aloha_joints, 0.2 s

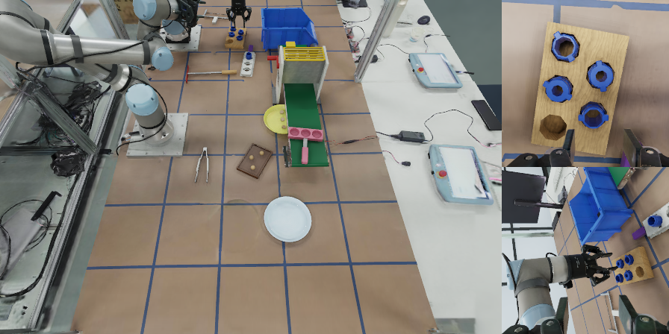R joints 119 -124 147 -175 -67 77, 227 22 366, 52 74 -43, -25 -36 -90, 50. L joints -77 -82 -136 -52 90 -78, 373 321 108, 0 0 -100, 100 4 0, 49. Camera 427 -1124 998, 0 50 -87, 100 -1 -1
[-1.341, -1.437, -2.368, -0.900, 1.572, -1.361, 0.56, 2.074, -2.169, 2.565, -3.056, -1.165, 1.336, 0.57]

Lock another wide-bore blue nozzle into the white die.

[-1.339, -1.588, -2.457, -0.660, 1.572, -1.365, 0.56, 2.074, -2.169, 2.565, -3.056, -1.166, 1.336, 0.57]
